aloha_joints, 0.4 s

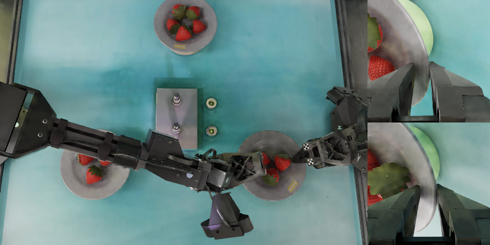R joints 32 -40 77 -28 23 134, -76 -276 66, -12 55 -83, 15 -82 -56, 14. L joints -13 37 -19 16 45 56, -102 -134 69, 9 -48 -87, -17 85 -49, 12. Camera -161 -4 793, 22 -1 -97, 1 -100 1
[-0.233, 0.649, -0.338, 0.285, 0.787, 0.981, 0.19, 0.564, -0.698, 1.336, -0.491, 0.404, 2.347, 0.21]

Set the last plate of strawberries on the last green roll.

[-0.232, 0.639, -0.327, 0.285, 0.771, 0.970, 0.47, 0.562, -0.679, 1.336, -0.454, 0.423, 2.300, 0.50]
